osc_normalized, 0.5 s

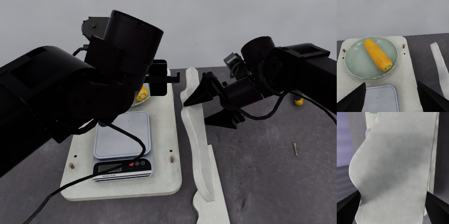R 420 -76 200, 8 81 -59, -5 -58 -81, 75. L 424 59 316, 84 -4 -54, -5 -100 0, 57. Camera 67 12 605, 66 -4 -75, -6 -100 0

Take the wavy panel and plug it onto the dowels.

[0.205, 0.298, 0.059, 0.385, -0.008, -0.029, 0.22, 0.000, 0.000, 0.000, 0.000, 0.000, 0.000, -0.28]
